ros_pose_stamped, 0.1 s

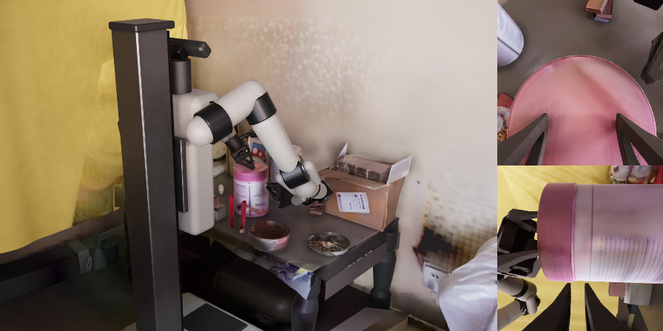R 435 32 137, 9 99 6, 1 6 -100, 11. L 456 136 191, 43 -41 -80, -70 -72 -1, 58. Camera -1063 -1122 905, 72 60 -34, 64 -77 0
right_pose: {position: {x: 0.4350, y: 0.0316, z: 0.1365}, orientation: {x: -0.686, y: 0.028, z: -0.036, w: 0.727}}
right_gripper: {position: 0.0114}
left_pose: {position: {x: 0.4565, y: 0.1357, z: 0.1915}, orientation: {x: 0.879, y: -0.359, z: 0.293, w: 0.116}}
left_gripper: {position: 0.0580}

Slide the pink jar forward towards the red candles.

right_pose: {position: {x: 0.4350, y: 0.0315, z: 0.1364}, orientation: {x: -0.686, y: 0.028, z: -0.036, w: 0.726}}
right_gripper: {position: 0.0116}
left_pose: {position: {x: 0.4505, y: 0.1432, z: 0.1887}, orientation: {x: 0.871, y: -0.385, z: 0.283, w: 0.118}}
left_gripper: {position: 0.0575}
